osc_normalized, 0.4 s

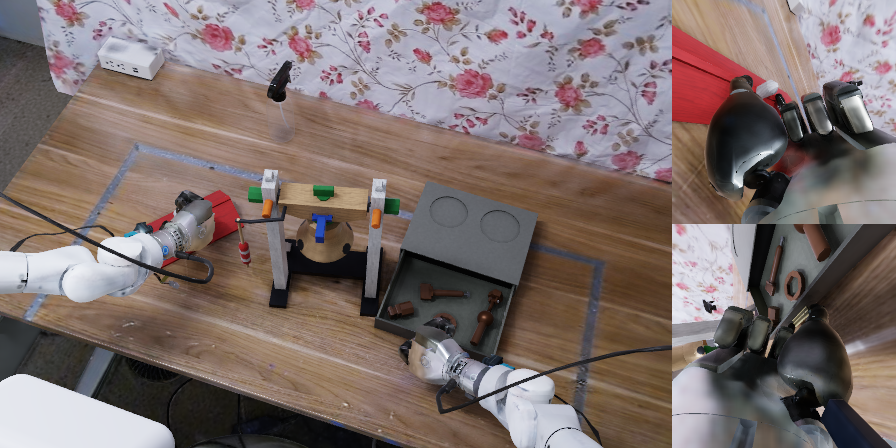R 509 -253 24, 59 2 -81, -11 -99 -11, 38, tips -1 -148 240, 0 -198 242, 9 -149 145, 31 -152 138, 49 -153 126. L 602 305 60, 53 68 -51, 79 -62 0, 48, tips -37 143 228, -36 201 226, -17 159 128, 3 162 122, 21 171 111. Camera -113 -283 1311, 53 19 -83, 33 -94 0

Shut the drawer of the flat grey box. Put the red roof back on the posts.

[-0.008, 0.010, -0.002, 0.002, 0.002, 0.006, 0.35, 0.000, 0.000, 0.000, 0.000, 0.000, 0.000, 0.000, 0.000, 0.000, 0.000, 0.000, 0.000, 0.000, 0.000, 0.000, 0.002, 0.002, 0.003, 0.000, 0.000, 0.000, 0.82, 0.037, 0.087, -0.028, 0.033, -0.097, -0.026, 0.000, 0.000, 0.000, 0.000, 0.000, 0.000, 0.000, 0.000, 0.000]
